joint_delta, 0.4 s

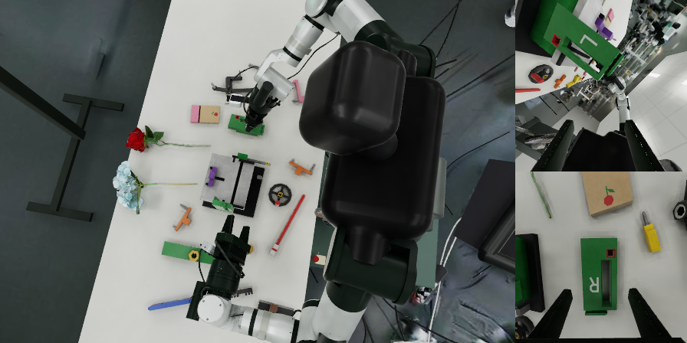R joints -50 -63 77 -95 -42 33 -20, 319 -224 53, 26 21 -94, 0 -98 -22, 77. L joints -14 40 4 -87 115 89 61, 263 181 254, -1 -97 -26, 59 -22 78, 69. Camera 198 234 1250, 5 -22 -97, -98 -22 0

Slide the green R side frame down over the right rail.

R497553512578490473478502 L500500500500500500500501
